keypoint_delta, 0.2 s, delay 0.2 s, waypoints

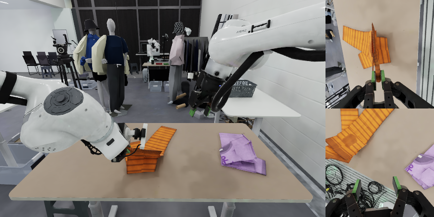R 146 285 588, -27 96 7, 86 21 46, 71. L -141 380 491, 16 80 57, -2 58 -81, 11. Camera 563, 0 40 92, 100 1 0

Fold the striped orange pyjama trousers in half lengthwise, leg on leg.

R497456511477474468418484518 L494340530476503497477519480
